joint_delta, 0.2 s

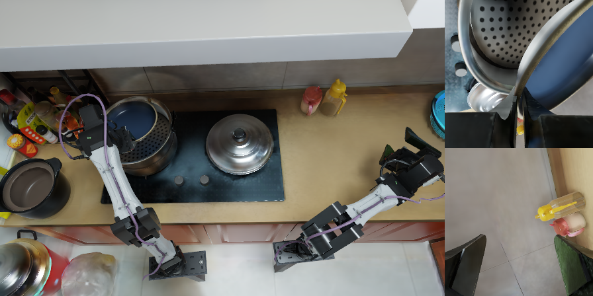R joints -66 78 58 0 -30 90, 270 -556 290, 78 -54 -31, -14 32 -94, 86. L joints 21 101 118 -83 5 -80, 372 317 304, 42 6 -90, 89 16 43, 5. Camera -127 23 1152, 46 0 -89, -11 -99 -5

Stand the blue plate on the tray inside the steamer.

R500500500500500500501 L506493519553515505495
